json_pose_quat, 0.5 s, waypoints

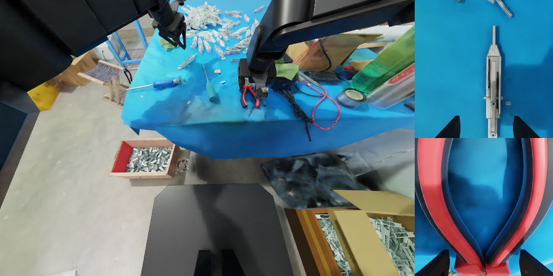R 585 -129 21, 24 -2 -97, 3 100 -1, 55. L 773 129 83, 34 -23 -91, -55 -83 1, 41. Base. Camera 219 25 306, 48 0 -88, -2 -100 -1
{"right": {"position": [0.585, -0.129, 0.021], "rotation": [0.121, 0.014, 0.993, -0.007], "gripper": 0.055}, "left": {"position": [0.773, 0.129, 0.083], "rotation": [0.063, 0.937, -0.281, 0.199], "gripper": 0.041}, "base": [0.000, 0.000, 0.000]}

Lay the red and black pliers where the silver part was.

{"right": {"position": [0.588, -0.130, 0.020], "rotation": [0.125, 0.016, 0.992, -0.006], "gripper": 0.056}, "left": {"position": [0.719, 0.234, 0.107], "rotation": [0.059, 0.942, -0.244, 0.224], "gripper": 0.042}, "base": [0.000, 0.000, 0.001]}
